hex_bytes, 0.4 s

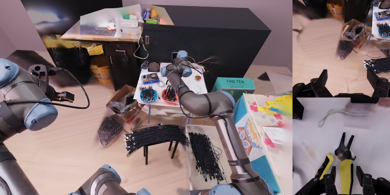R 258 894 1056, -1 96 27, 100 0 6, 50. L -374 495 434, -5 87 49, 100 1 7, 88. Camera 921, 0 74 68, 100 0 0

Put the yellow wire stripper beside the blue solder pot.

6CE9B53677FC74C8376E0800800800800800800000
